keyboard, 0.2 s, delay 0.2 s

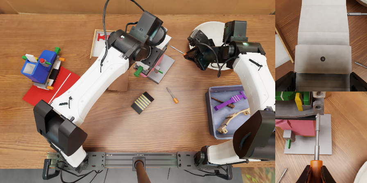R 209 625 350, -56 73 39, 58 0 82, 13. L 52 583 338, 30 85 43, 81 0 -58, 56. Camera 816, 1 95 30, 100 -1 0

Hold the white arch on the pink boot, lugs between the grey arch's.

R> a3 w3 i1 x13 L> a1 f5 x41
